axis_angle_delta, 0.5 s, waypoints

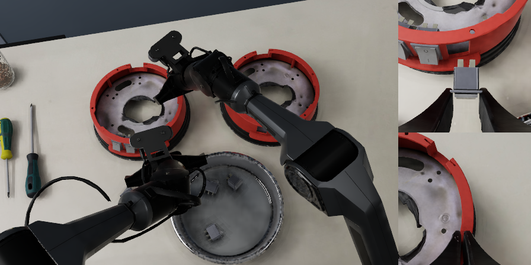R 520 18 86, 48 36 -80, 61 -79 1, 0. L 331 56 66, 60 7 -80, 16 -99 4, 24. Camera 14 -12 852, 43 -1 -90, -12 -99 -4

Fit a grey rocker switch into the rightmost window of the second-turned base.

right position: 0.0 0.0 0.0
left position: 0.6 0.2 -0.3; rotation: 0.09 0.76 0.64 1.0; gripper: 0.0
